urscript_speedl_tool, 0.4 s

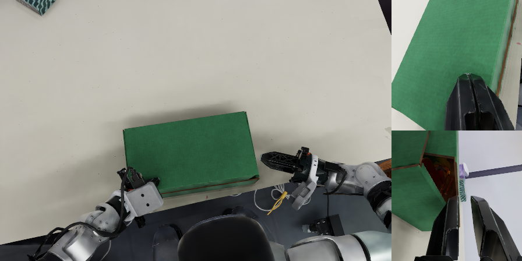R 150 826 174, -96 8 26, -3 -98 21, 11. L -86 820 123, 56 61 56, 45 34 -82, 0. Camera 933, 0 96 27, 100 0 0

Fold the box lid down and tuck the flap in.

speedl(in_tool([0.001, 0.000, -0.026, 0.00, 0.00, 0.00]), a=5) # right
rq_move(222) # right
speedl(in_tool([-0.019, 0.011, 0.022, -0.03, -0.01, -0.03]), a=5) # left
rq_move(255) # left
